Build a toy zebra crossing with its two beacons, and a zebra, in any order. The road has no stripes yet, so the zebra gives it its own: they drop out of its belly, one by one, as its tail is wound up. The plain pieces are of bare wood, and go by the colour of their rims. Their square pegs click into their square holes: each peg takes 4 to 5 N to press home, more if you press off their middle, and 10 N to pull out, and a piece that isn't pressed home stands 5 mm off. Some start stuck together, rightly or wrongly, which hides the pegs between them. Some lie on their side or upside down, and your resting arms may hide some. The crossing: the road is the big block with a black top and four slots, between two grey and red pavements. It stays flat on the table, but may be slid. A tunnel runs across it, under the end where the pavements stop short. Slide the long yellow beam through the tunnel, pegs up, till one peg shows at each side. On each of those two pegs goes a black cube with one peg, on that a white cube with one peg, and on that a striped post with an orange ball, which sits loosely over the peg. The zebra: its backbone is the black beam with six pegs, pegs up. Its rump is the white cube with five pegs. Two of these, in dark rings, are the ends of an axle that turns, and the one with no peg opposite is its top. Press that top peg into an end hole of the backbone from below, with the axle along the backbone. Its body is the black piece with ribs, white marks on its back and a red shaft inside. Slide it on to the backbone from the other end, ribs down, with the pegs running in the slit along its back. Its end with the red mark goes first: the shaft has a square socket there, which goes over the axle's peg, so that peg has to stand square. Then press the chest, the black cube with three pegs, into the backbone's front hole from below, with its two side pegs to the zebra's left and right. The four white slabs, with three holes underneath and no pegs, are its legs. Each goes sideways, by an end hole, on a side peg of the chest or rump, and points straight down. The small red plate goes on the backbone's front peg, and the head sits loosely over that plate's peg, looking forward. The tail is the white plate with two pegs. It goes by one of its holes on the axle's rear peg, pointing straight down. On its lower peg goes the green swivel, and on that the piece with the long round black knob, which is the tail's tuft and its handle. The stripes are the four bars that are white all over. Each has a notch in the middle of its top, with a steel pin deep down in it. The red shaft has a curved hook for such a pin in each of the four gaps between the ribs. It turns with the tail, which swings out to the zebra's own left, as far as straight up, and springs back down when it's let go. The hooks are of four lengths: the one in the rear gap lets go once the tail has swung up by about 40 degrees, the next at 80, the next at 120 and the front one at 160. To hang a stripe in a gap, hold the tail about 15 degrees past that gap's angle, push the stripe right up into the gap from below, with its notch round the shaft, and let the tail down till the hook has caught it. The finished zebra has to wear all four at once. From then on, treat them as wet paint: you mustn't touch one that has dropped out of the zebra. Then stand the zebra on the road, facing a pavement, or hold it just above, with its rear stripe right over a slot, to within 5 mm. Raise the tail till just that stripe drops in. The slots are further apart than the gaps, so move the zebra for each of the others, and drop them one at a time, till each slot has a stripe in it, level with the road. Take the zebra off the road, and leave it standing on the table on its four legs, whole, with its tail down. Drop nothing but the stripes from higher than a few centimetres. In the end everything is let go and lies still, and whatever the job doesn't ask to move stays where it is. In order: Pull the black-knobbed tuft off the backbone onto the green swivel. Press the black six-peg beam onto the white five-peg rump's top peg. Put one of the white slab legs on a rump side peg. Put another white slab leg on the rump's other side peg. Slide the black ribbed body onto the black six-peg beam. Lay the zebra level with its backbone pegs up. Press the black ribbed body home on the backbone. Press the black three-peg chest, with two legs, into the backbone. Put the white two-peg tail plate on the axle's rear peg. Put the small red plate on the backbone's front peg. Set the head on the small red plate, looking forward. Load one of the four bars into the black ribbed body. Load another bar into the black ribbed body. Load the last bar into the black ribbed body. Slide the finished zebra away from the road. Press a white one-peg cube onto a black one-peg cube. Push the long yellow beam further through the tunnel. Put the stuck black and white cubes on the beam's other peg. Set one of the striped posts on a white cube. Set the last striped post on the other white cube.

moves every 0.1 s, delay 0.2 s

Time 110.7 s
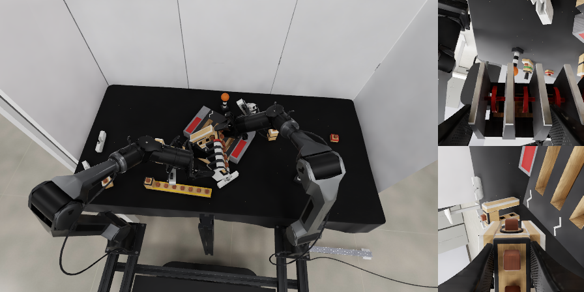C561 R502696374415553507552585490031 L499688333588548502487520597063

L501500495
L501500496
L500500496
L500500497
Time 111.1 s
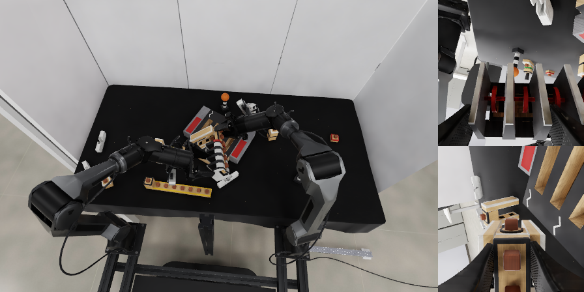C561 R502696373415553506552585490031 L499688333588548502487520597063

L500500497
L501500497
L501500497
L501500498
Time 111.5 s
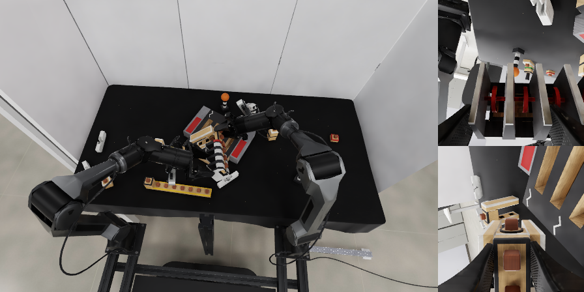C561 R502696373415553506552585490031 L499688333588548502487520597063

L501500498
L501500498
L501500498
L500500498
L500500498
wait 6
L501500500
L501500500500500499490
L500501502
L500501503501501498490
L500501505
L500501507500501499490
L500501508499500499490
L501500509499498499490
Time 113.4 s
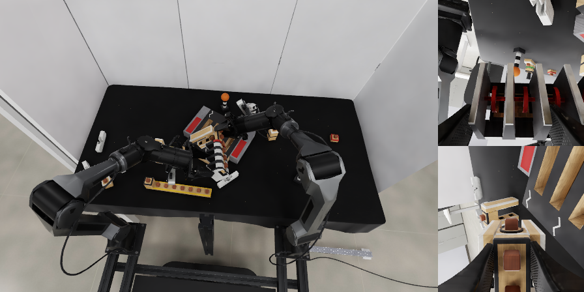C561 R502696374416553507552585489031 L498689334588547501489520597063

R500499498 L501500510
R500499498 L501501511500497500490
R499499497 L500501513
R499499497 L500501515501498500490
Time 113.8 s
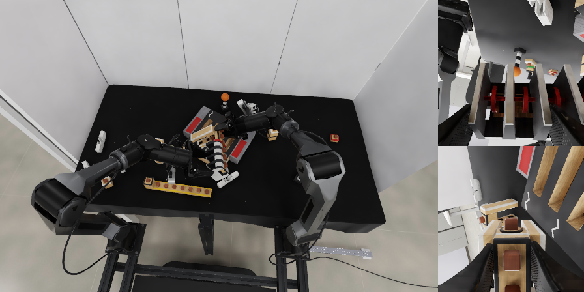C561 R503697374416553508552584489031 L498689334589547499490520597063

R499499497 L499501516
R498499497 L499501517
R497499496500497501490 L499502518500496500490
R497499495500497501490 L499502519499496500490
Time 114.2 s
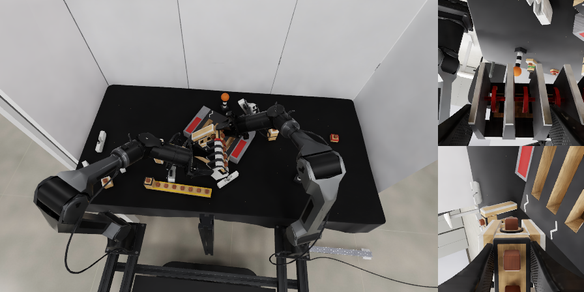C561 R503697375416553509552584488031 L498689335589546498492520598063

R497498494500496501490 L498501518500495501490
R496497494501496501490 L498501518501495501490
R496497494501496501490 L499501517501494501490
R496497494501496501490 L499501517501494501490
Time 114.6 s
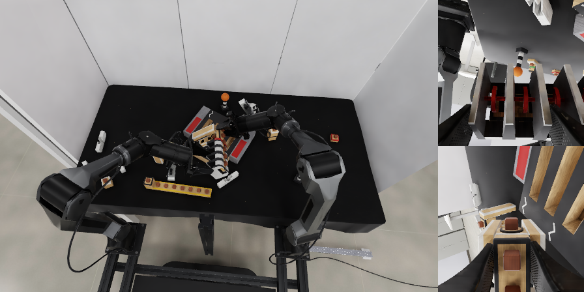C561 R504697376416554509552584487031 L498689336589546496494521598063

R496497494501496501490 L499501517501494501490
R497497494501497501490 L499501517501494501490
R497497494501497501490 L499501516501494501490
R496498494500497500490 L499501514501495500490
R496498493500497500490 L499501513500495500490
R496498493500497500490 L499501513500495500490
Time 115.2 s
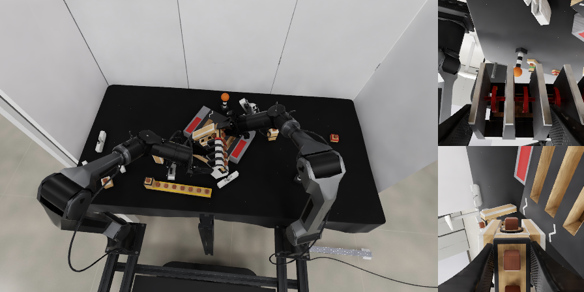C561 R504697376416553510552584487031 L498689337589546496494520598063

R496499493500497500490 L499501513500494500490
R496499493500497500490 L499501513500494500490
R496499493500497500490 L499501513500495500490
R496499493500497500490 L499501513500495500490
R496499493500497500490 L499501513500494500490
R496499493500497500490 L499501513500494500490
R496499493500497500490 L499501513500494500490
R496499493500497500490 L499501513500495500490
R496499493500497500490 L499500511500495500490
R496499493500497500490 L500500509500494500490
R496499493500497500490 L500499505500494500490
R496499493500497500490 L500499501500494500490
R496499493500497500490 L501498496500495500490
R497499494 L501497493500495500490
R499499497 L501497494500496500514
L501497494500496500509
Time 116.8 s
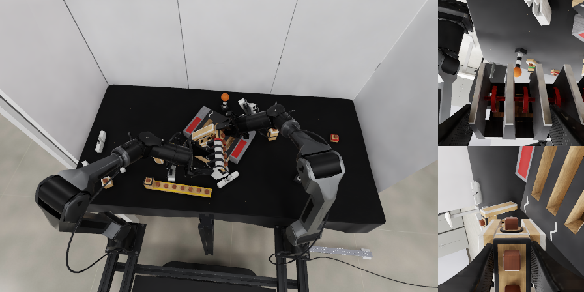C561 R503697375415553508552585489031 L498689335588547498492520598063

L501498496500497500507
R508504513499507499490 L499497502501496500500
R509504516498509499490 L498497506501496499500
R508504515498508499490 L498498508501496499500
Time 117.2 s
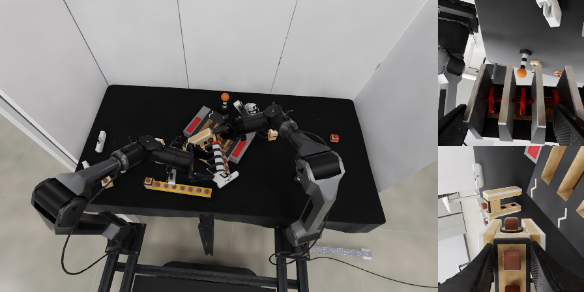C561 R500695370414552501551586495031 L499689332588547497493521598073

R507504514498508499490 L498498511501495500500
R506504512499506499490 L498499513501495500500
R505503510500505499490 L498499514500496499500
R503503507 L499499515500497499500
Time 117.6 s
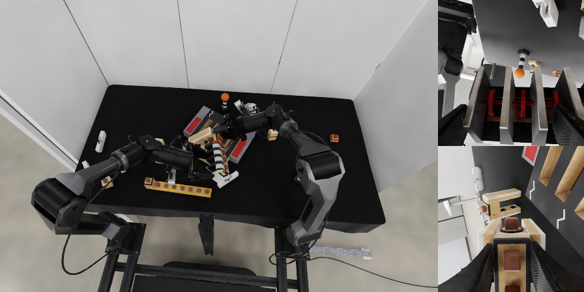C561 R501696372415552503552585491031 L499690333588547498491520598072

R502502504 L499497515
L499496513
L499495513
R498501498 L499496513501497499500
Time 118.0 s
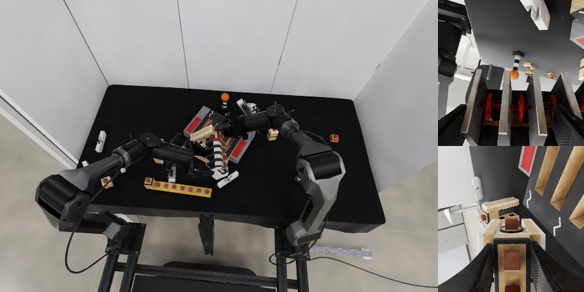C561 R503696374415553507552585489031 L499691336588548498491521597072

R498501497 L499496515501497499500
R498501496 L498496516501497499500
R498500496 L498496517502497499500
R498500496 L498497517502496499500
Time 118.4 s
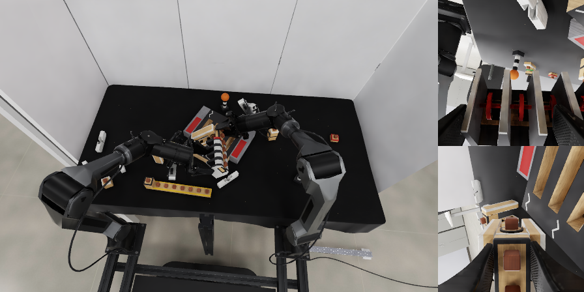C561 R503696375415553508552585488031 L499691338588547497492522597072

R498500497 L498497516502497499500
R499500497 L497497516501497499500
R499500497 L497497516501496499500
R499500497 L498497515501496499500
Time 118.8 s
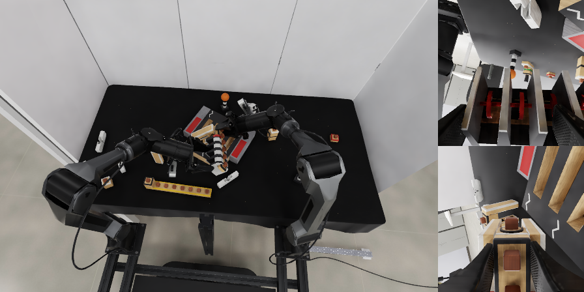C561 R503696375415553508552585489031 L498692341588547497492522597072

L498497512502496500500
L498496511502496500500
L499496511502496500500
L499496510502496500500
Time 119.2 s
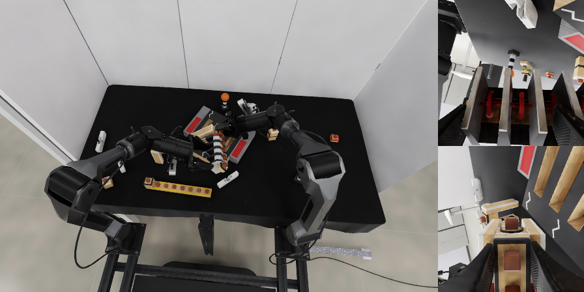C561 R503696374415553507552585489031 L498692342588547497492522597072

L499496510502496499500
L499496510502496499500
L499497509501496500500
L499497507501497500500
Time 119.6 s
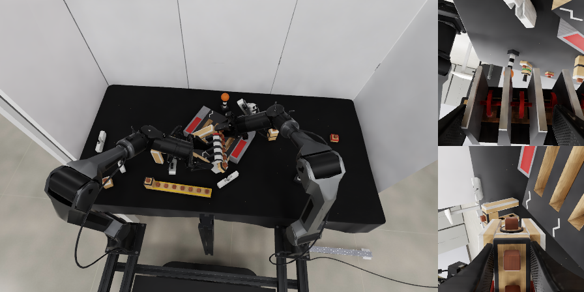C561 R502696374415552506552585489031 L498692343588547497492521597072

R501500502 L499498505
R501500502 L499498505
R501500502 L499499504
R501500502
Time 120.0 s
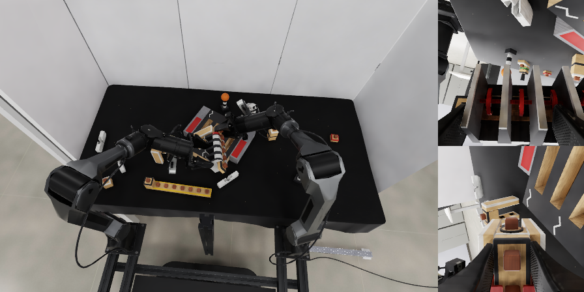C561 R502696373415552506552585489031 L498691345588547500490519598072

R501500502 L500499498
R501500502 L501499498
R501500502 L500500498
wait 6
L498498498
L496497497
L488493497
L481488495
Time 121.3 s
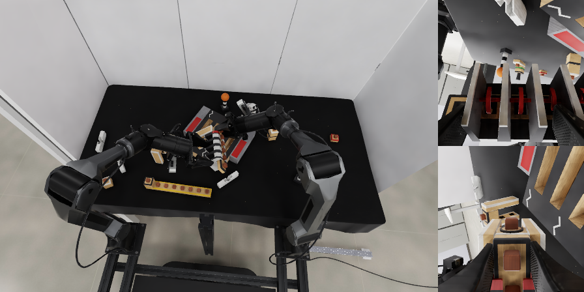C561 R502696374415552506552585489031 L497691345588547501489520597072

L472489496505502502500
L467492498510504505500
R500499499499500500490 L466501502521508511500
R500498498498501501490 L467508504531512517500
